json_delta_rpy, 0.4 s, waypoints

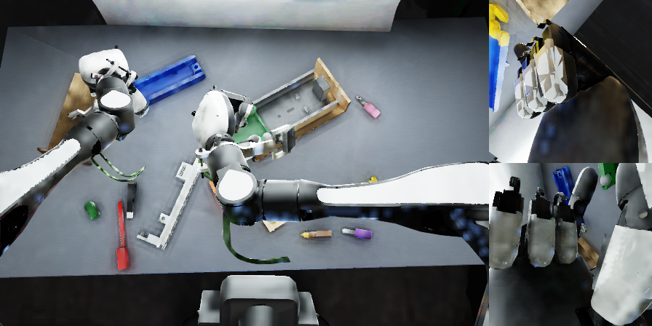R 444 18 135, 12 -16 -98, -86 -52 -2, 24, tips 39 97 68, 40 48 75, 25 72 4, 39 72 -9, 55 69 -26. L 575 288 31, 24 -45 -86, 88 47 0, 77, tips 23 -122 73, 30 -21 76, 17 -69 6, 32 -69 -7, 46 -70 -20. Camera 155 8 867, 29 2 -96, 0 -100 -2

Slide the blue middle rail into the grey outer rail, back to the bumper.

{"right": {"position": {"x": 0.0, "y": 0.0, "z": -0.1}, "grip": 0.31, "thumb": {"thumb_x": 0.0, "thumb_y": -0.2, "thumb_z": 0.0}, "index": {"index_x": 0.0, "index_y": 0.6, "index_z": -0.2}}, "left": {"position": {"x": 0.8, "y": -0.9, "z": -20.1}, "rotation": {"roll": 0.3, "pitch": -0.2, "yaw": -0.3}, "grip": 0.86, "thumb": {"thumb_x": 0.1, "thumb_y": 0.2, "thumb_z": 0.0}, "index": {"index_x": 0.0, "index_y": -0.2, "index_z": 0.0}}}
